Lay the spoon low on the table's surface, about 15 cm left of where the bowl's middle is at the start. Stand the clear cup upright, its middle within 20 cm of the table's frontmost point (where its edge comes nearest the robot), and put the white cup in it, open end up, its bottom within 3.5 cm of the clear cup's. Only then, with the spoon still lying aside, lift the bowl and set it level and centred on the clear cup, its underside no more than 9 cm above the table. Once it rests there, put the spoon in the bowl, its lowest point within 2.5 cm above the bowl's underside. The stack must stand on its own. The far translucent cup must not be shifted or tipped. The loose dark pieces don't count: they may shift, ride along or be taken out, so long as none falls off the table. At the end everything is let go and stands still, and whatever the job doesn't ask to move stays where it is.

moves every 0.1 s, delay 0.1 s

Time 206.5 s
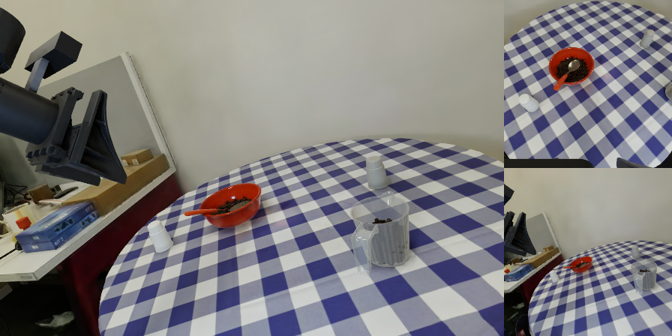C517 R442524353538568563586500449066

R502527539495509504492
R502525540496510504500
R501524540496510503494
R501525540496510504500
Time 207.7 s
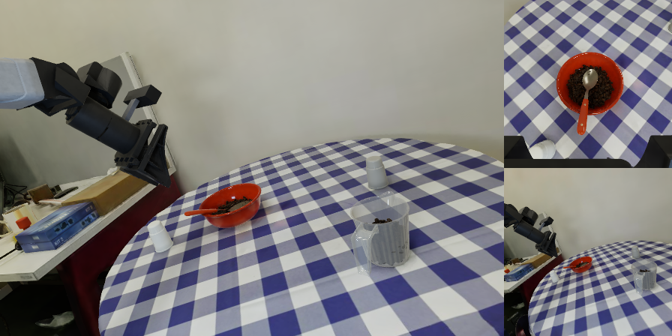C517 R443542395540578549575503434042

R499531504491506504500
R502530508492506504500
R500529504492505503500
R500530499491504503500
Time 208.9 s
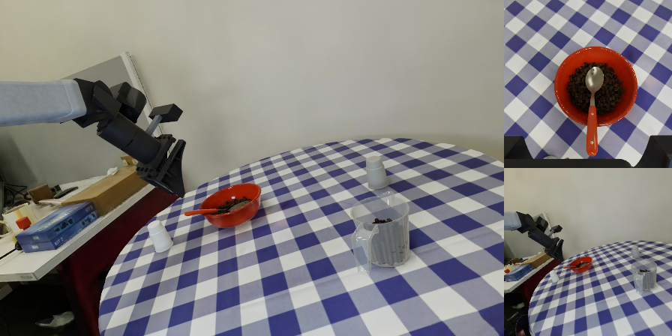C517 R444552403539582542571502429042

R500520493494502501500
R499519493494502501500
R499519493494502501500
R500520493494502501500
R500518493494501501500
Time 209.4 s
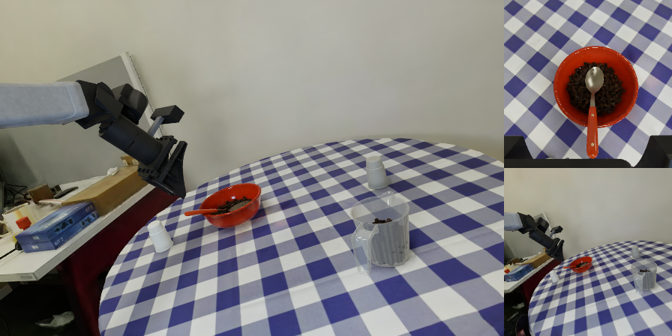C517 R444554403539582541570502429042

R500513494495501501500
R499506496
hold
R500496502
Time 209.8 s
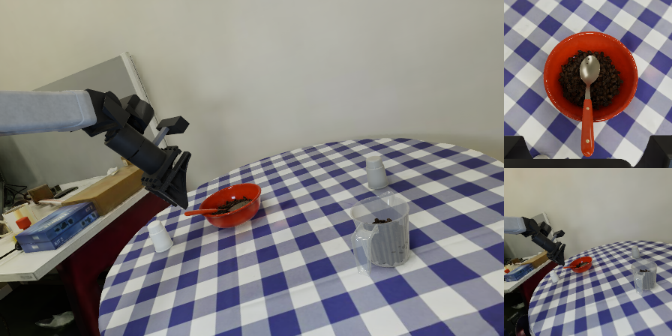C517 R444559401539585535569498428042

R501495503
R501496502
R501497501
hold
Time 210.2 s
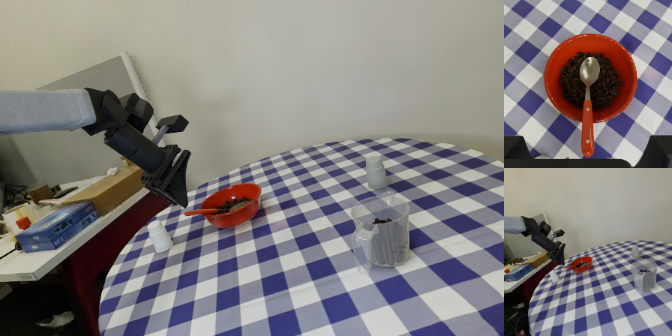C517 R444558401539585536569499428042

hold
R501502502
R503505504501500500500
R506511507502500499500
R508517509
R508518508
R509521506
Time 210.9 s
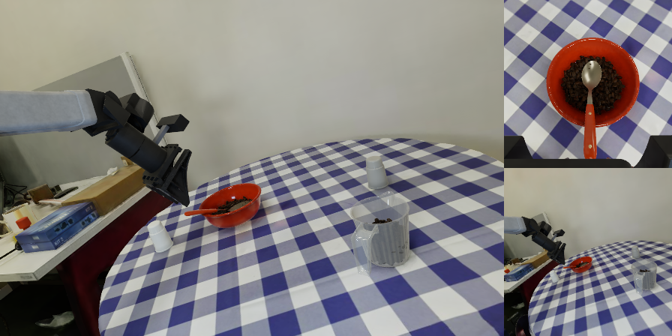C517 R445559403540584538569500428042

R509522504
R509520505
R508516505
R508513506
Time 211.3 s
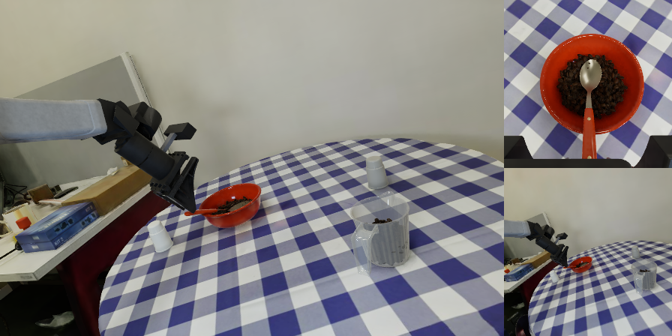C517 R447564404540584536568499427042

R508510507
R508509508
R508509507
R506508505
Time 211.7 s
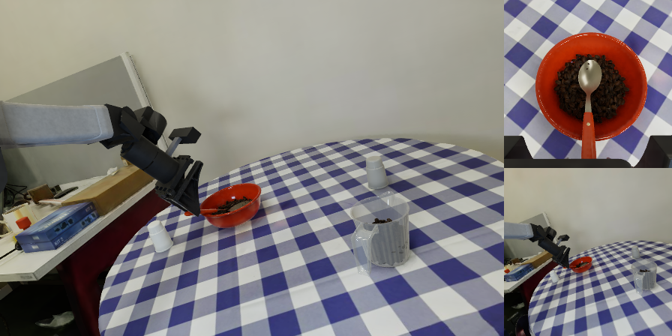C517 R448567405540584536568499427042

R505506504
R504505503
R503504503
R503504502
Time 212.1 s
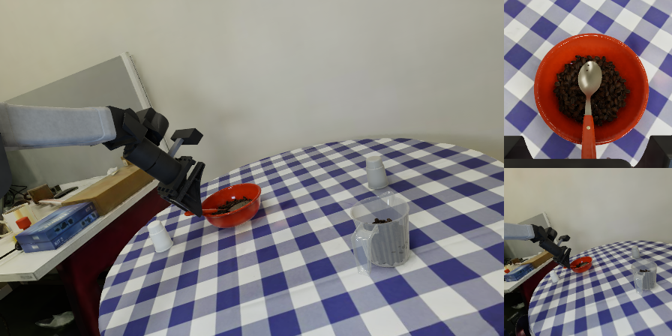C517 R448567406540584536568499427042

R503504502
R502504502
R501504501
R500502501
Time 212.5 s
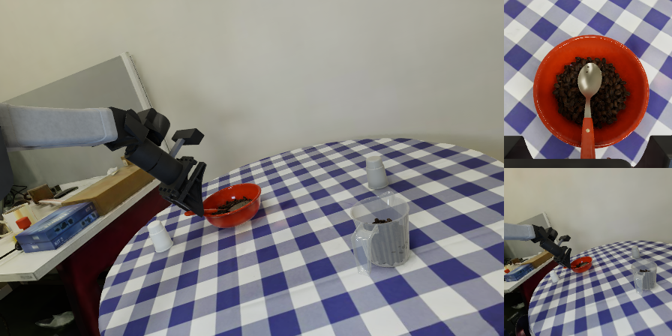C517 R449568406540584537569499427042

hold
hold
hold
hold
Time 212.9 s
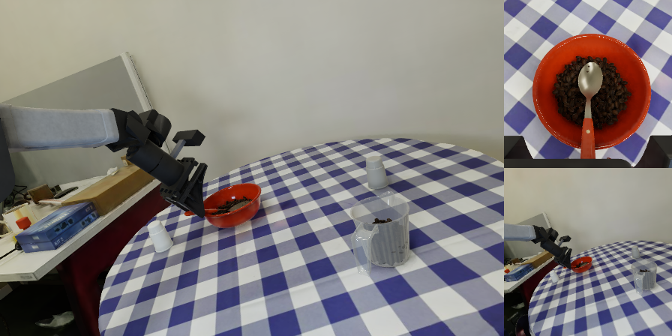C517 R449569406540584537569499428042

R500499500501500500493
R500499500501500500493
R500499500501500500487
R499500498500500500487
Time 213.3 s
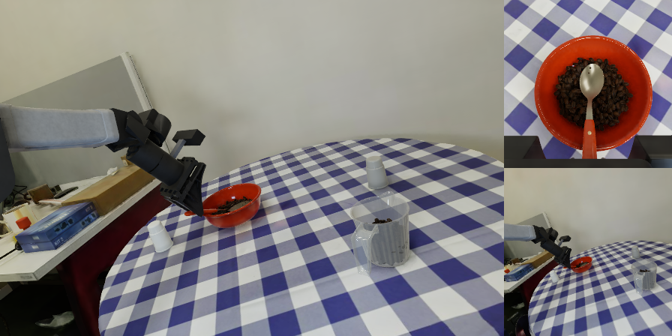C517 R449568407540584538569500428031

R499501497499500500487
R499501496499500500490
R499500497499500500489
R499499497499500500490
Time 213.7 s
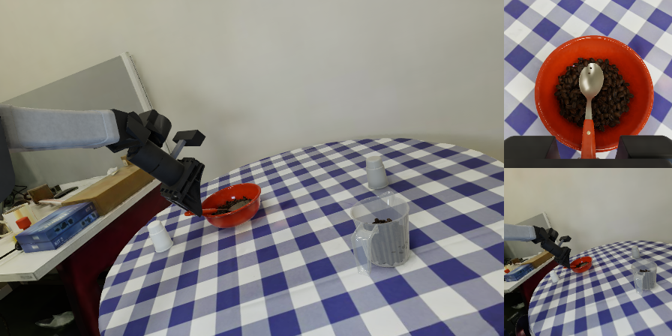C517 R449569407540583538569500428015

R499498496499500500491
R499498496499500500494
R499498496499500500494
R499493496499500499490
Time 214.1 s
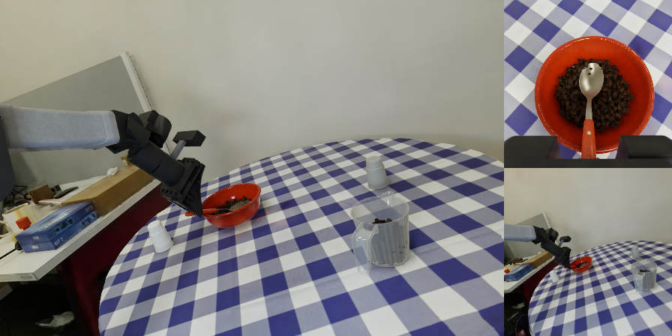C517 R449569407540583539569500428015

R499488496500501498490
R499477497502501496490
R499466498504502494490
R497458505508503491490
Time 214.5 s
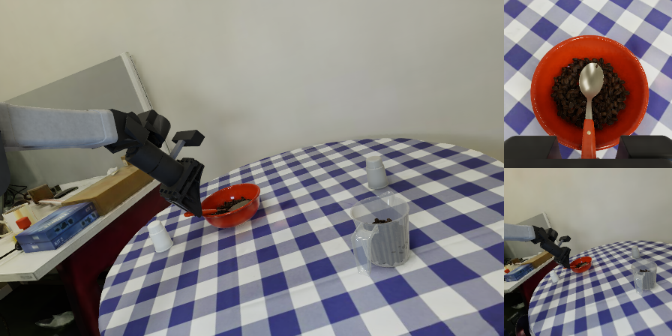C517 R449568405541583537569499428015

R494452513512504488490
R485457524515504486490
R478462534517505485490
R474473540518505485490
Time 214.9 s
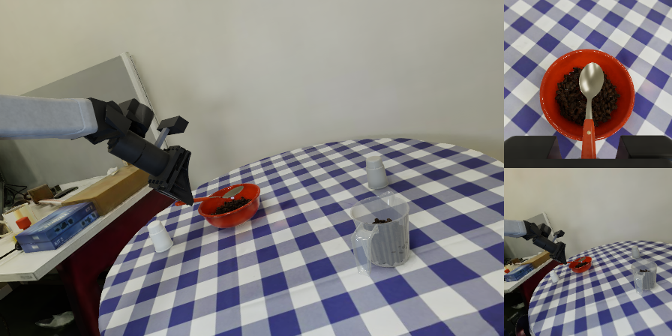C517 R447559406549577540568496427015

R474480541518506486490
R476489539517507488490
R479495539516508489490
R480506539514508490490
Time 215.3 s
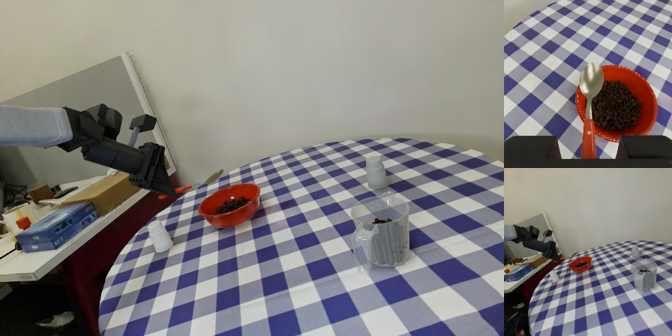C517 R436555415558566549567496426015

R479516539512508491490
R479523537511507493490
R480524535510506495490
R489513527510505496490
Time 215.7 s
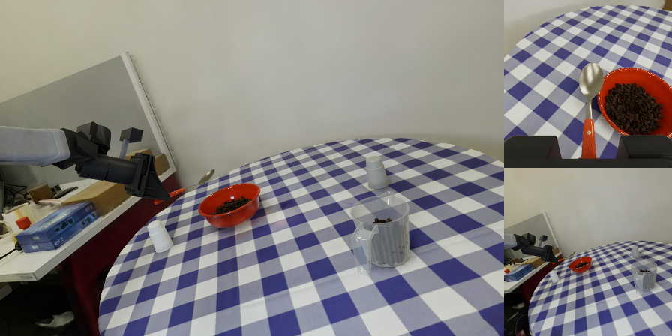C517 R428561423564558550565494424015

R493511525510505498490
R495511522509504498490
R493513523509504499490
R494513519507503499490
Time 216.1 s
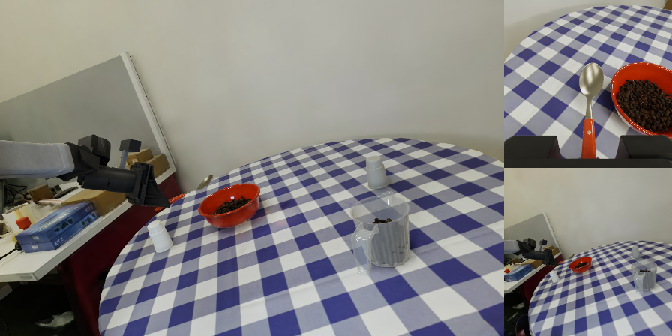C517 R426566428566555551563495423015

R491514516506502499490
R491511516506502499490
R492509517507502500490
R493508517507502500490
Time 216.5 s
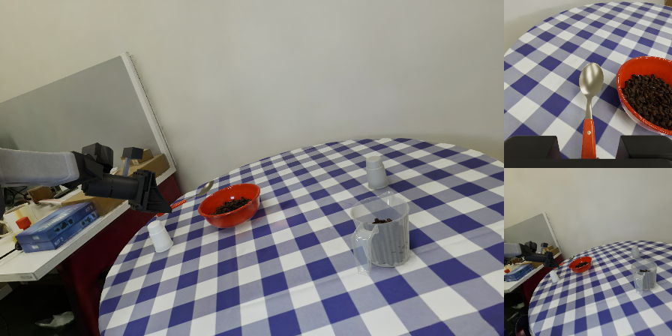C517 R424571429567555550563494423015

R493509515507502500490
R493509515506502500490
R493509515506502500490
R493508514506502499490
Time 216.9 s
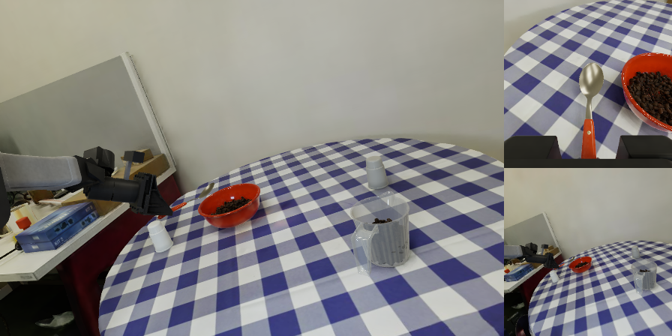C517 R424573431567554551563495422015

R494506511505502499490
R495504510505502499490
R496503510506502500490
R496503510506502500490
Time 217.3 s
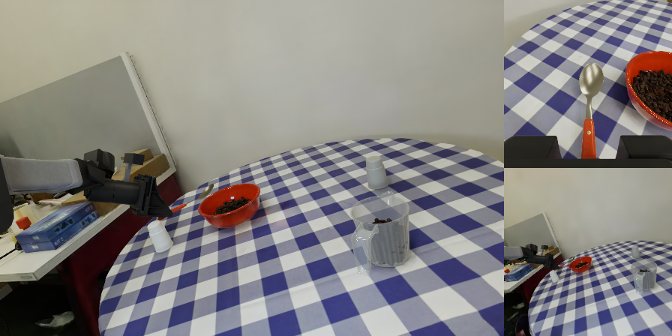C517 R423574431567554551563495422015

R496503510506502500490
R496503509504502500490
R497502506
R499500503
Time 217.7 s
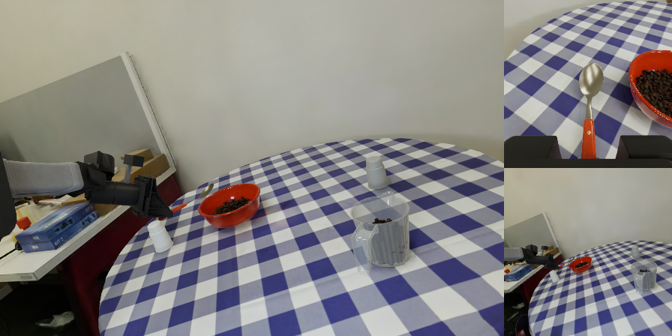C517 R422575434568552552562498421015

R501498499
R502498499
R502498499
R501498499
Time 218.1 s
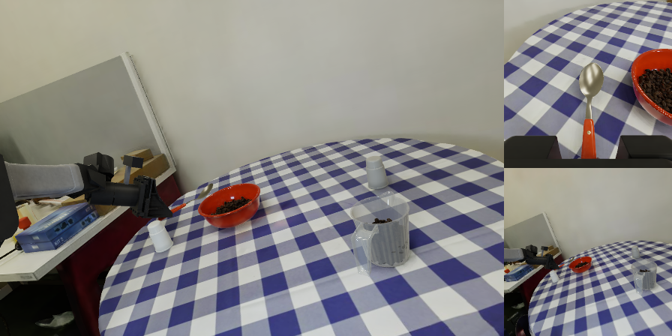C517 R421575434568552552561499421015

R501498499
R501498499
R501498499
R501498499
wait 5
R500501500
R500504500
R500508501500499501490
R499513501499499502490
R499518501
R498522501499499503490
R497524501499499503490
R497526501499499503490
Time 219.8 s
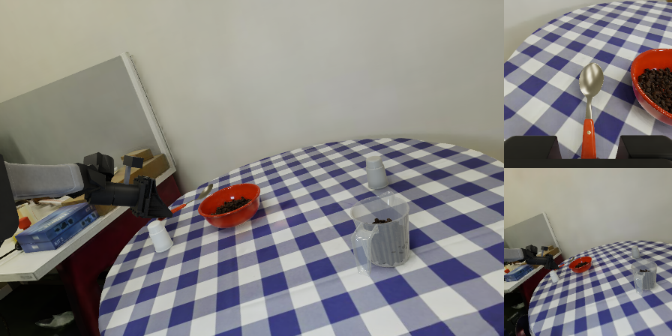C517 R421575434568552552561499421015

R498525501
R498522502
R498520502
R498518502
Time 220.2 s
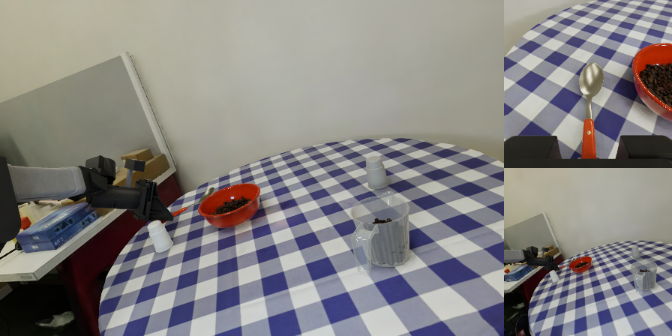C517 R421578434568553551561498421015

R498517502
R498516502
R498516502500499502519
R499515501499499501519
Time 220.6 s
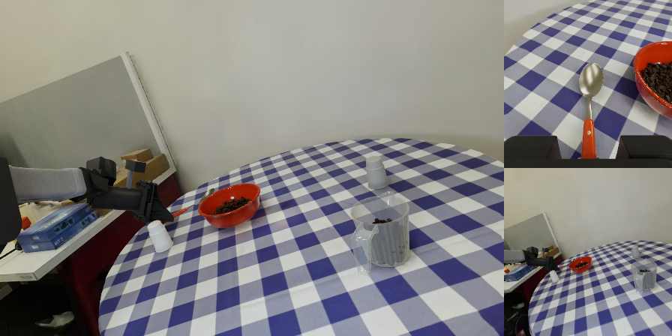C517 R421579434567553552561499421015

R499510500499499501517
R500505500
hold
hold
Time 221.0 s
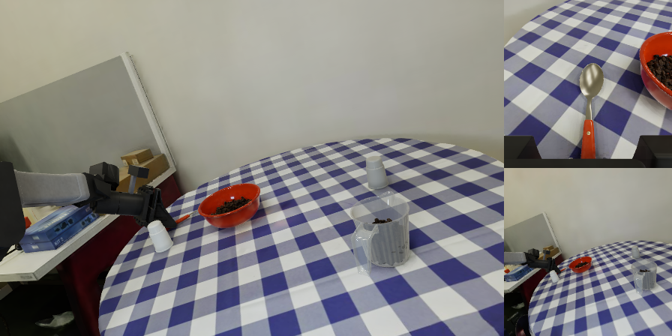C517 R420583434566554552562499422033

R502499499
R500494498
R498489496
R494479493
R490468490
R488454488
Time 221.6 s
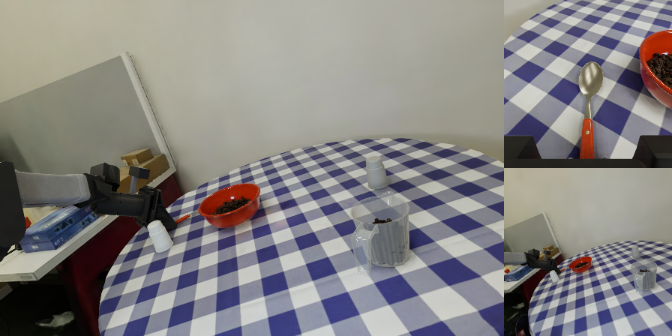C517 R421583433566555551562499422033

R488443486
R493440483
R498444480503500499500
R510456474503499498500
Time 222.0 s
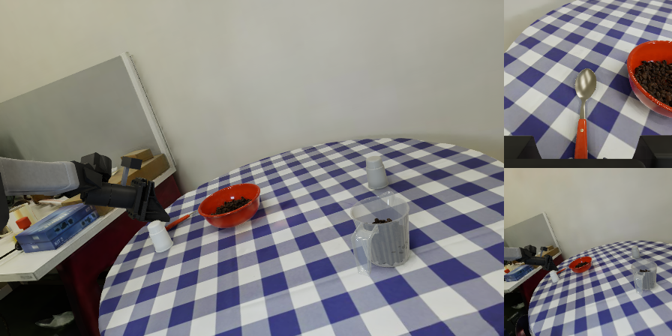C517 R420574429566556550562498421033

R520466474504499497500
R526472474504497497504
R533473476505497497500
R535471477506497497505
